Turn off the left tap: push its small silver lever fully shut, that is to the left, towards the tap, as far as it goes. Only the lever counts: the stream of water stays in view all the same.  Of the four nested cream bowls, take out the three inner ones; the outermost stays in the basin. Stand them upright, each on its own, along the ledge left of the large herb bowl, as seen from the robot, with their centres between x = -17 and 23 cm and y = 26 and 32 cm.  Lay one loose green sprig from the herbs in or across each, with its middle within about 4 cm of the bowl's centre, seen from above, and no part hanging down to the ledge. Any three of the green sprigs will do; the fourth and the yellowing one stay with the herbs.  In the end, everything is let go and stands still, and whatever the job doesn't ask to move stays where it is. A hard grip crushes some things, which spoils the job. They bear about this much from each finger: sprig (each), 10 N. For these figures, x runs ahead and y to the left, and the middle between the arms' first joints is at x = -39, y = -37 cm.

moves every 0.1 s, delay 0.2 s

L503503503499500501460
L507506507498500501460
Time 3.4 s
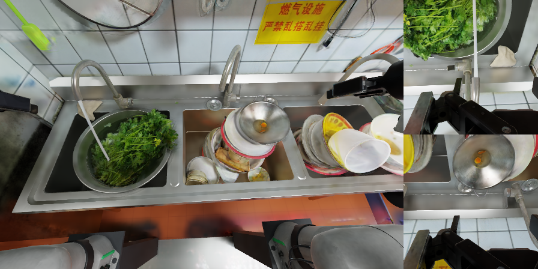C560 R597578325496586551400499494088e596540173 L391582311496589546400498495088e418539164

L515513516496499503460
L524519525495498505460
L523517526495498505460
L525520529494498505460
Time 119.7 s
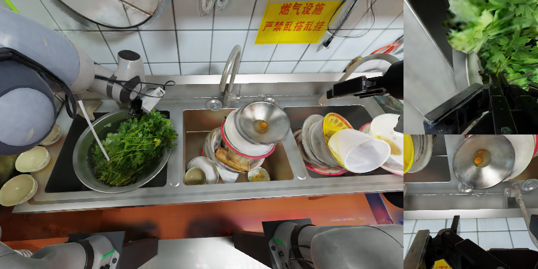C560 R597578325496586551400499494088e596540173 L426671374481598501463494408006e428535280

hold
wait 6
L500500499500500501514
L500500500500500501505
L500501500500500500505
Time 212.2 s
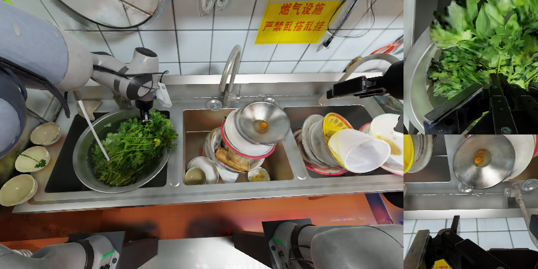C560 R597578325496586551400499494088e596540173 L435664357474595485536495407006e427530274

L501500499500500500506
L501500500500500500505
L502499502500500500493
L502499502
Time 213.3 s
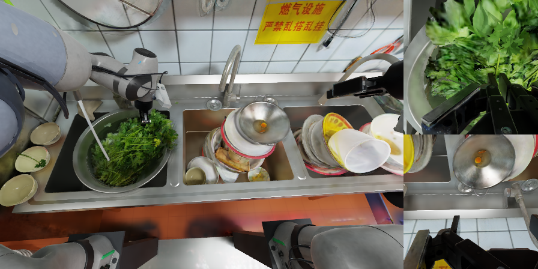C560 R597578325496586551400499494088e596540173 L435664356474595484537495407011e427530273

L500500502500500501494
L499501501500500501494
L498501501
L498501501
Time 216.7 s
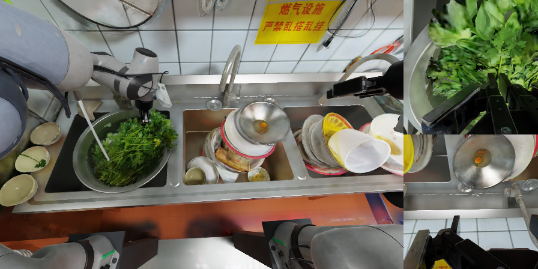C560 R597578325496586551400499494088e596540173 L435664357474595485537495407011e427530274

L502498500
L502498500
L501499499
L501499499
L501499498500500500493
L501499498500500500493
L500499499500500500493
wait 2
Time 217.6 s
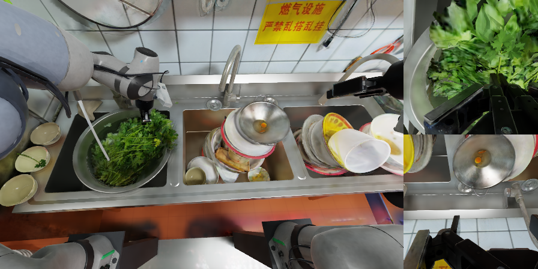C560 R597578325496586551400499494088e596540173 L436664357474595485537495407005e427530273

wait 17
L500490497
L499479496
L499480497
L500485498
L501493498
L501500498
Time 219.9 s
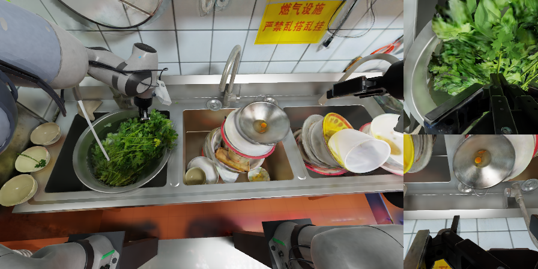C560 R597578325496586551400499494088e596540173 L435659356473595485537495407005e426529272

L501503498
L501503499
L501502500
L501501502
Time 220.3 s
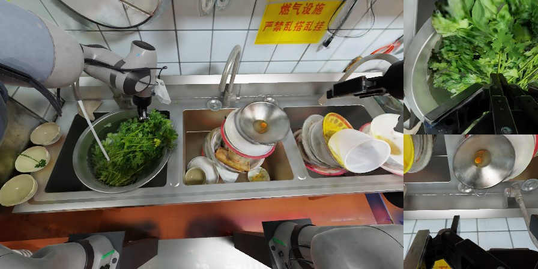C560 R597578325496586551400499494088e596540173 L435658355473595484537495407005e426528271

L501501502
L501501502
L501501502
L501501502
L501501502
L501501502
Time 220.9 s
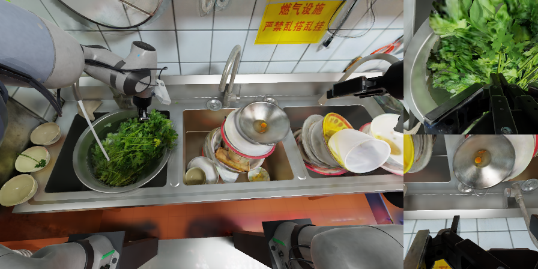C560 R597578325496586551400499494088e596540173 L435658355473595484537495407005e426528271

L501501502
hold
hold
hold
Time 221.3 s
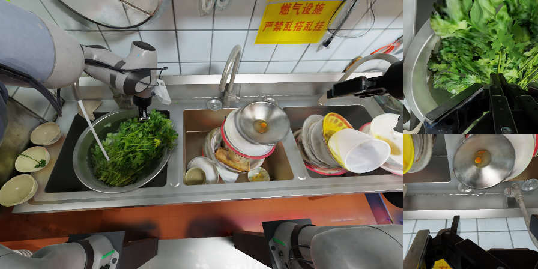C560 R597578325496586551400499494088e596540173 L435658355474595485536495407005e426528271

L498500497
L496499495
L494498492
L492497490
L491496489
L490494488
L489492488
L491492490
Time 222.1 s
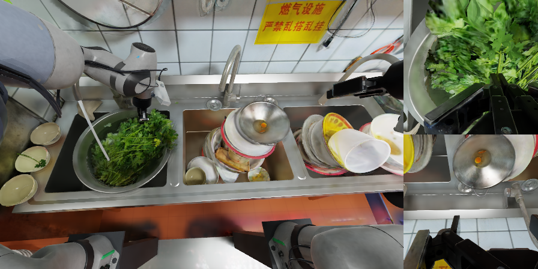C560 R597578325496586551400499494088e596540173 L434659354473595484536495407005e426527270

L492492492
L493493494
L494494495
L494495496
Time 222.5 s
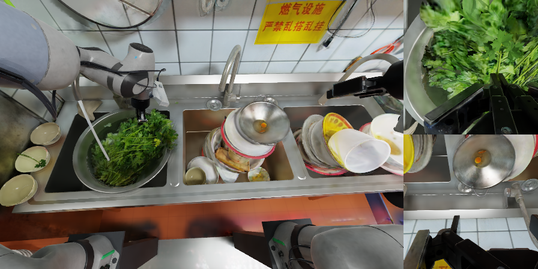C560 R597578325496586551400499494088e596540173 L433658353474595484537494407005e425526269

L495495496
L496496497
L498497498
hold
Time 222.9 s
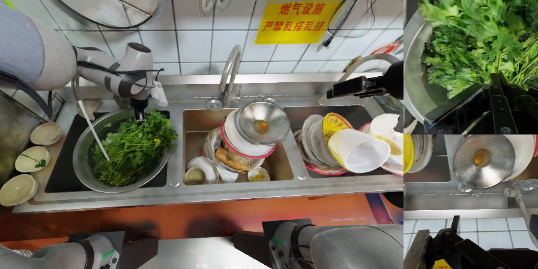C560 R597578325496586551400499494088e596540173 L432657352474595484537495407005e425525268

hold
L501502501
L501502501
L501502501
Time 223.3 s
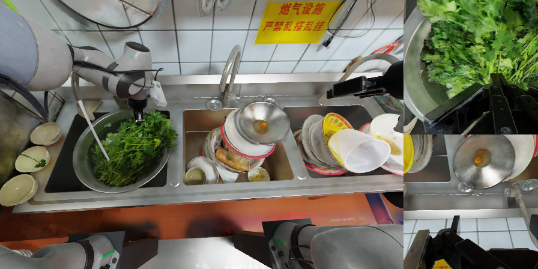C560 R597578325496586551400499494088e596540173 L432657351474595485536495407005e424525267

L501502502
L501502502
L501502502
L501502501
L501502501
L501502501
L501502501
L501502501
L501501502
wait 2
L501499502
L498498498
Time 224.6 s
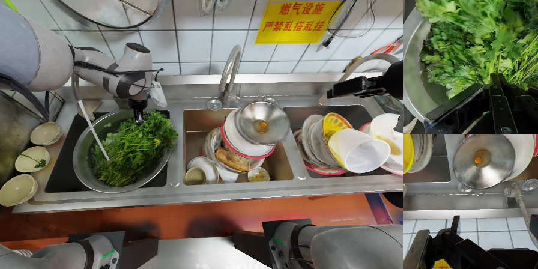C560 R597578325496586551400499494088e596540173 L432657351474595485536495407005e424525267

L496498495
L494497492
L492497490
L490496488
L489495486
L489494486
L490493487
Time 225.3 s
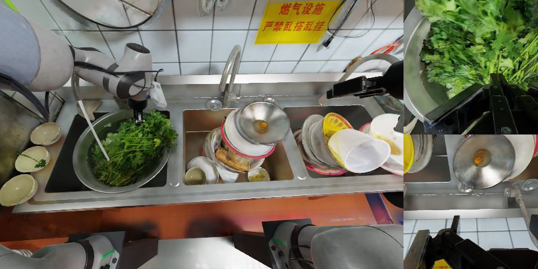C560 R597578325496586551400499494088e596540173 L431657351473595484536495407005e424525267

L492492489
L494492490
L494493491
L495493491
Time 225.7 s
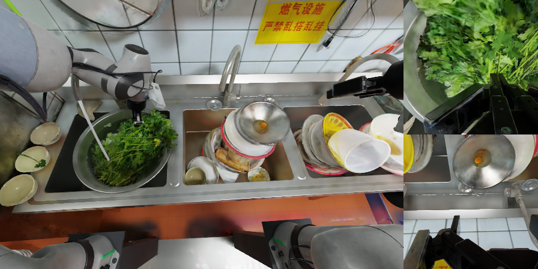C560 R597578325496586551400499494088e596540173 L430658350473595484537495407005e424525267

L495494491
L495494492
L496495494
L498496497
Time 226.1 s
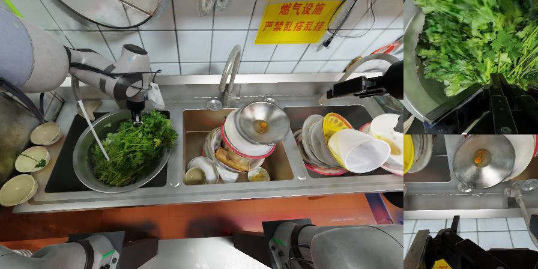C560 R597578325496586551400499494088e596540173 L429657349473595484537495407005e423524266

hold
hold
L501503502
L501503502
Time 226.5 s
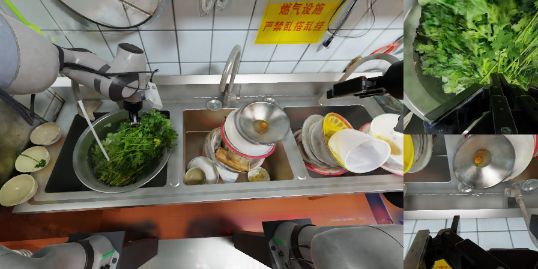C560 R597578325496586551400499494088e596540173 L428655347474595485537495407005e422522263

L501503502
L501503502
L501503502
L501503502
L501503502
L501502502
L501501502
L501500503
L501499503
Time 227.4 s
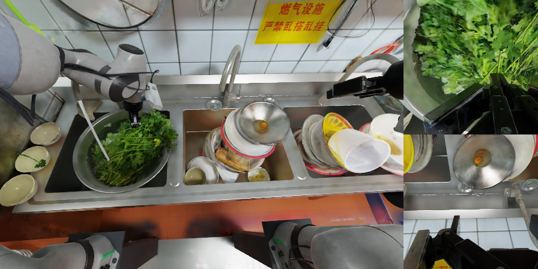C560 R597578325496586551400499494088e596540173 L428656347474595485536495407005e422522263

L501499503
hold
hold
hold
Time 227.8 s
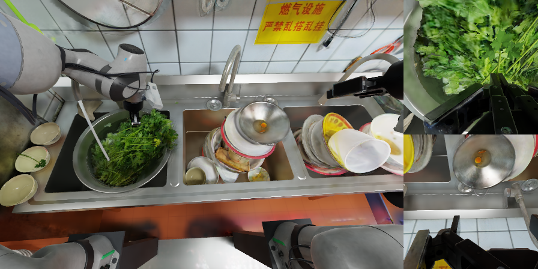C560 R597578325496586551400499494088e596540173 L428656348474595485536495407005e423523264

L497499495
L495498492
L493497490
L491496488
L490495486
L489494485
L489493485
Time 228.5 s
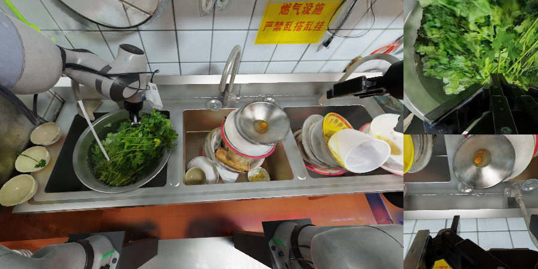C560 R597578325496586551400499494088e596540173 L428656348473595485536495407005e423523264

L491492486
L493492488
L494492489
L495492490
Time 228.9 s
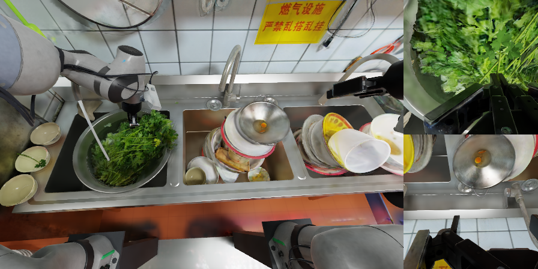C560 R597578325496586551400499494088e596540173 L426657346473595484537495407005e422523264

L495493490
L495493490
L495493491
L497495494
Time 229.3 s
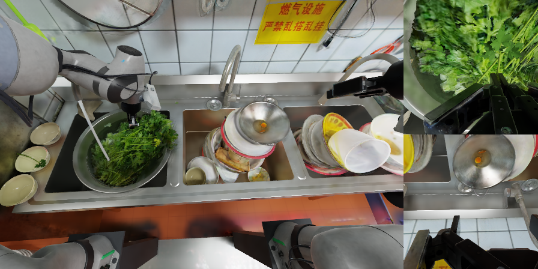C560 R597578325496586551400499494088e596540173 L426656345473595484537495407005e422522262

L498497497
hold
L501502502
L501503503
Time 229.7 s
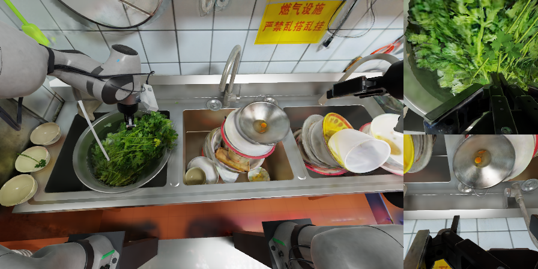C560 R597578325496586551400499494088e596540173 L425654343474595485537495407005e421520260

L501503503
L501503503
L501503503
L501503503
L501503503
L501503503
L501502503
L501501503
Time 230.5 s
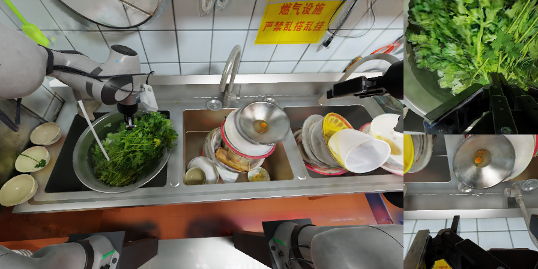C560 R597578325496586551400499494088e596540173 L425654343474595485536495407005e421520259

L501500503
L501499502
hold
hold
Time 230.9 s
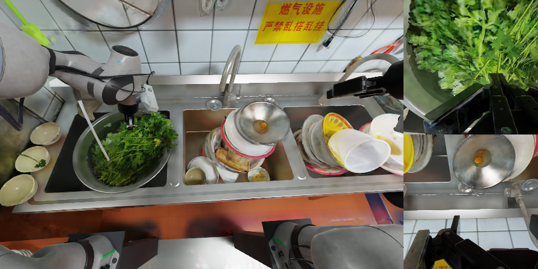C560 R597578325496586551400499494088e596540173 L425655344474595485536495407005e421521260

L500499498
L500499498
L497498495
L495497492
L493497490
L491496488
L490495486
L489494485
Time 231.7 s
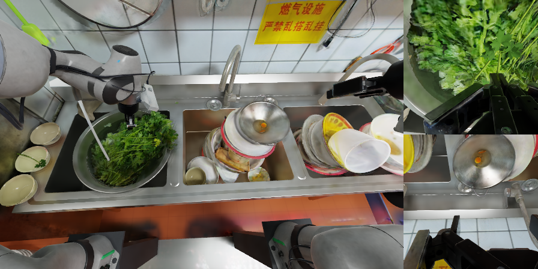C560 R597578325496586551400499494088e596540173 L425655344474595485536495407005e421521261

L489493485
L491492486
L493492488
L495492490
